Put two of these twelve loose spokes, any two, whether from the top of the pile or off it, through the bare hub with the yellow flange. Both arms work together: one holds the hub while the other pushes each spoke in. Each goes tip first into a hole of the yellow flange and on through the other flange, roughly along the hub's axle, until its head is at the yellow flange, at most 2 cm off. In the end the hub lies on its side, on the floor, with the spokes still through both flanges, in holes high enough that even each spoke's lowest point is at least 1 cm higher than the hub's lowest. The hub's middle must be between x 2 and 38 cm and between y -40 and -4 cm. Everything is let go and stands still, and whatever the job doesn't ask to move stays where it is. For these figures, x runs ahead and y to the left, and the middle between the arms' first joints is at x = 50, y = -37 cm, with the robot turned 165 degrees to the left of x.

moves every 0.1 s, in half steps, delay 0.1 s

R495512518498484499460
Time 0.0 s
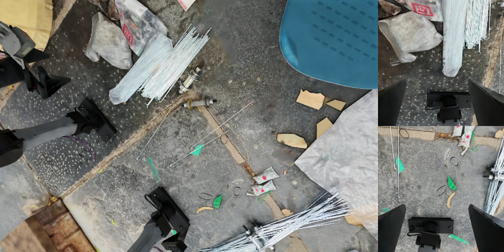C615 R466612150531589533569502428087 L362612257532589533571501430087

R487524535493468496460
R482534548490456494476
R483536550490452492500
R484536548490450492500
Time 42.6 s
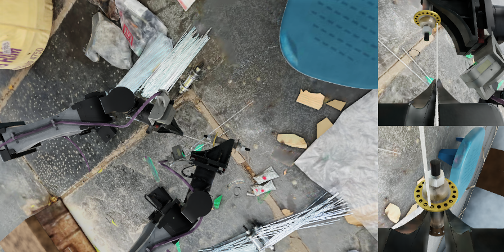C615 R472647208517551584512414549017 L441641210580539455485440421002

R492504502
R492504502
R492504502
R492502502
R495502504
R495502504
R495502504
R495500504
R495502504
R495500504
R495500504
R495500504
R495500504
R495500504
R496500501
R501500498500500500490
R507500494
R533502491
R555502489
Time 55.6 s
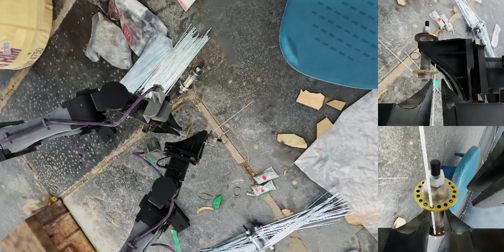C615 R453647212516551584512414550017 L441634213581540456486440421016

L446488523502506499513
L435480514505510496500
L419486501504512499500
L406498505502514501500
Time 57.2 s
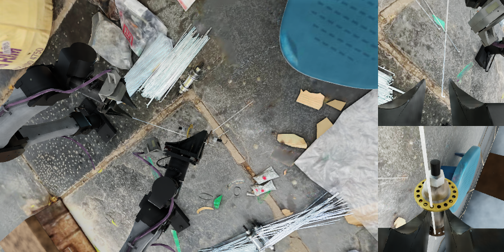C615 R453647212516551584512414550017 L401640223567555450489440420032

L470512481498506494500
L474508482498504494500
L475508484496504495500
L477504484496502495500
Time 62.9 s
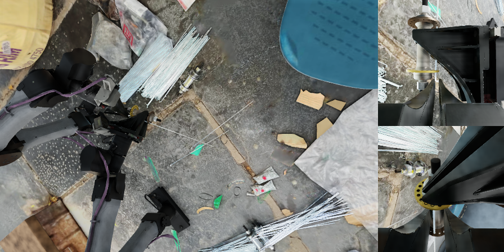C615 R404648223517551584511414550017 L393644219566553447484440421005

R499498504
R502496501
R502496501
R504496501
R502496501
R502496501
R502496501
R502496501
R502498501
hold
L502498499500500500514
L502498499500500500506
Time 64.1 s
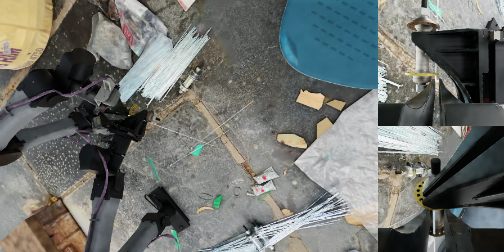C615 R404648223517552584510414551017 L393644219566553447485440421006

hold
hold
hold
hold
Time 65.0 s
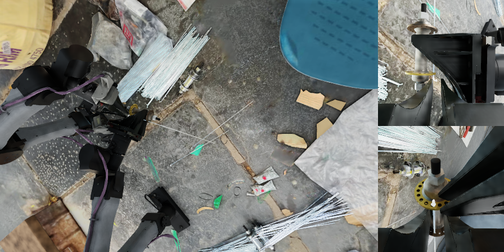C615 R404648224517551584510414550017 L394639221565554447486439422011

R528502490 L491466529503502495500
R557500482501502502490 L496486516504502493500
R580500474 L496496501
R567500473 L495498497
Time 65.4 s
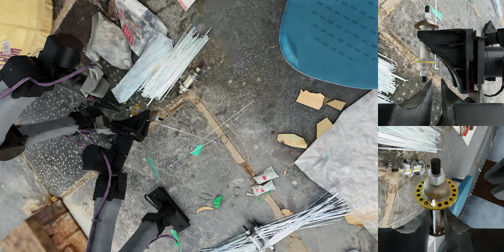C615 R408648223518551584512414550017 L393634226566554448485441420011

R560500471499498498490 L495498495
R560502469498498499490 L495498495
R573502463 L496498495
R578500460497500497490 L496498495
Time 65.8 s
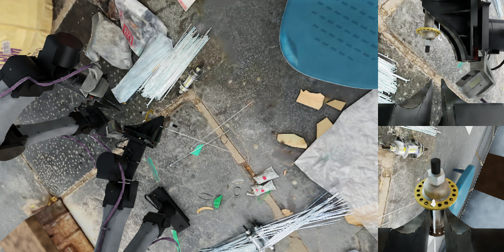C615 R421647220521550584514414548017 L393634226566554448485442420011

R575502456497498497490 L496498495
R571506458495498497490 L498498494
R571508458496498499490 L522510490504492499504
R569508458 L546522485510484499505
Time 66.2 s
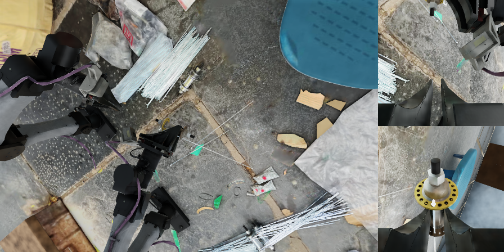C615 R436645214525549583515413547017 L393634227567553449484443420011

R567510457496496499490 L558524478511476503500
R565508459494496500490 L557526472507470511500
R564508460494496500490 L556534478506464515500
R564506462496496499490 L556540485507460517500
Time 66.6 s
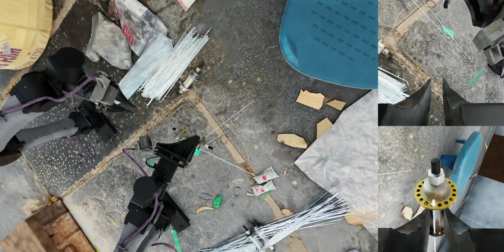C615 R450645208529550581517414547017 L404637225575553459485453413015

R565498463 L558542490509458516500
R565496465500494500490 L559540494512456513500
R564494468500494500490 L562538499515456510500
R565488474502494499490 L563538501517454508500
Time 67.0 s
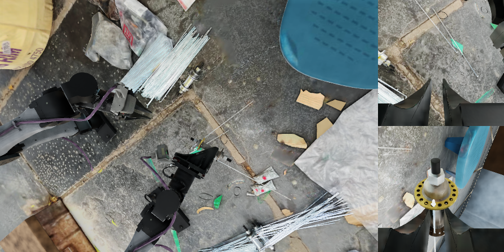C615 R464646201532552579520414548017 L415643221578556473498458409015

R566486478501494498490 L564542505517454508500
R571490480501494498490 L565550509515454508500
R569498479498494501490 L567558510517454510500
R570502476499494502490 L565556511519454507500
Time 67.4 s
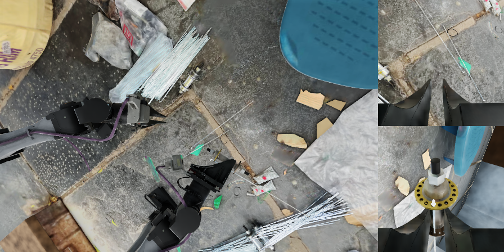C615 R477643195536550579520414546017 L426646218582557490511467406015

R571498478501494502490 L565550511521454507500
R571496478500494500490 L568544514521452502500
R569498479500494500490 L573536517523452500500
R571498478500494500490 L580520517524452496500
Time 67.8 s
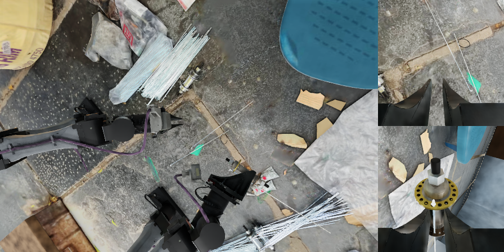C615 R491643189538551577522414546017 L435657215579560506526475407015

R573498478501494502490 L581512517525454493500
R573498478501494502490 L581510515525454491500
R573498478502494501490 L578512514525454493500
R545500490502492501490 L580516511527454493500
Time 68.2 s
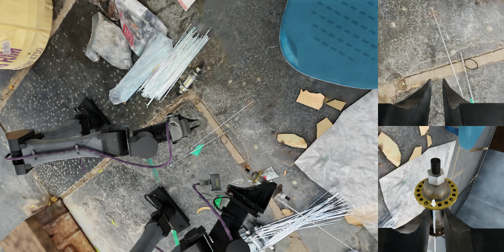C615 R504642183541551575524414546017 L447662214577559525540485410015

R516504500502492501490 L578516512526456491500
R496506509501490502490 L567514510524458489500
R492506510501490504490 L547502514520464490500
R494506510501492504490 L537500513516470489500
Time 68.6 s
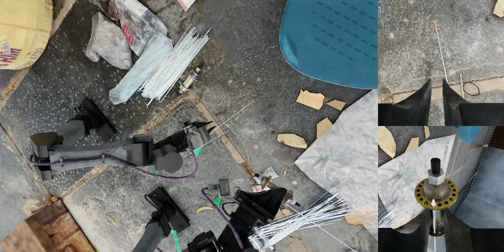C615 R509641182541551575523414545017 L458668213572555542553495415015

R494504510503492503490 L532502510514474490500
R496504507502494501490 L529510507512478490500
R497504505 L526512503510482491500
L523508502508484492500
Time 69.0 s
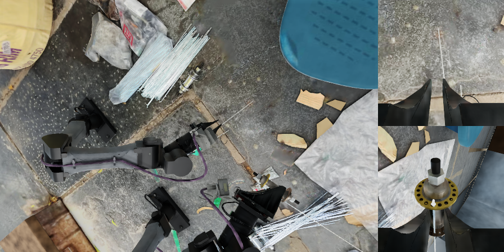C615 R508642183539551577523414545017 L461671214569552550559499419015

L523502500508484492500
L524500497508484492500
L522502498508484492500
L520504499508486492500
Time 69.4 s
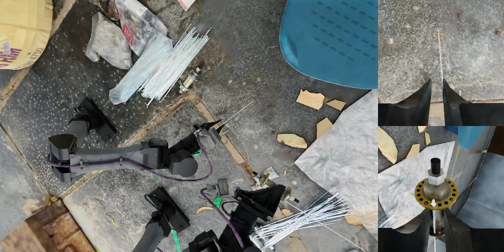C615 R508642183538551577523414545017 L463673214568551553561500421015

L515502500506488492500
L512496499506488492500
L512492499506490492500
L514490498506490492500
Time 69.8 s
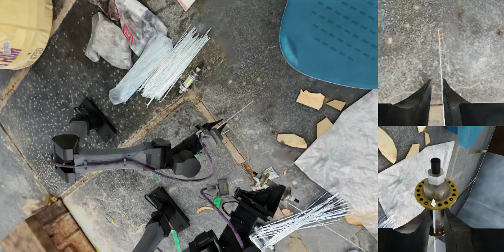C615 R508642183538551577523414545017 L464674215567551554563501422015

L513492496504490493500
L512492497504490493500
L506496498505492495500
L502496501503494495500
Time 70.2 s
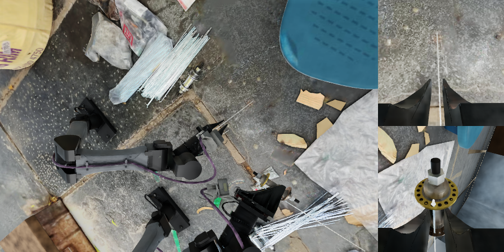C615 R508642183538551577523414545017 L465674214567548556564500423015

L501498504
hold
hold
hold
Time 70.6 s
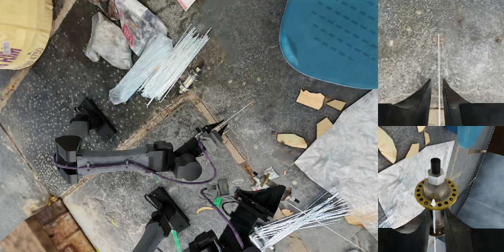C615 R508642183538551577523414545017 L465673214566547559566500425015

hold
L504522499500500500509
L504538501500498500509
L502552501499498504505
L499548502
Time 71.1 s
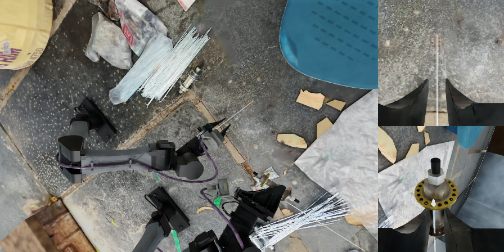C615 R508642183538551577523414545017 L466676214566546559567500425023

L501528502
L502516501
L501516502
L499520502
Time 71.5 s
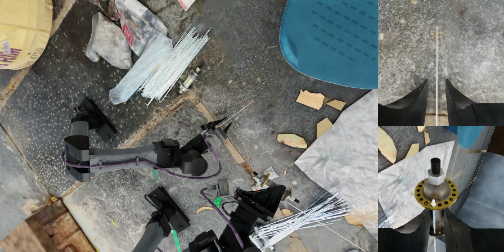C615 R508642183538551577523414545017 L467682214566547559567500426024

L497524503
L495524504
L495526504
L492524502
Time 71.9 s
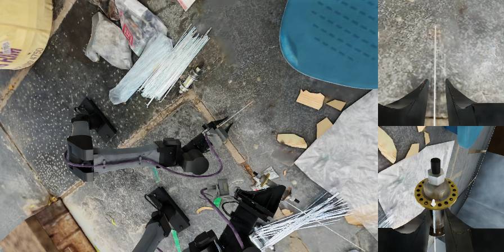C615 R508642183538551577523414545017 L467684214566546559567499426024

L492520502
L490514503
L492512502
L492510502
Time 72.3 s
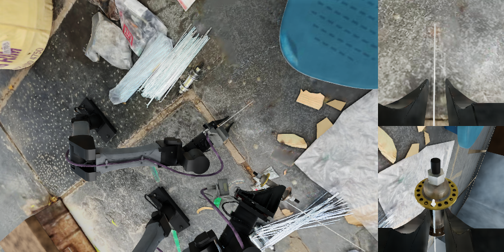C615 R508642183538551577523414545017 L467685214566546559567500426024

L492510502
L492510502
L492510502
L492510502
L492510502
L494508502
L496506501
L496506501
L496506501
L496504501
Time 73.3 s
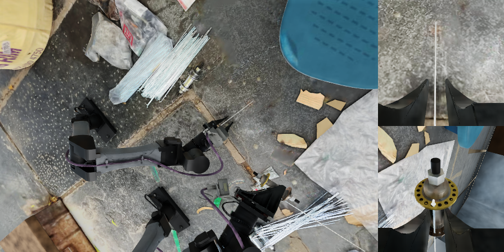C615 R508642183538551577523414545017 L467686214566547559567500426024

L496504501
L496504499
L496504499
L496504499
L496504499
L498504499
L498504501501500502476
L498502499501500502476
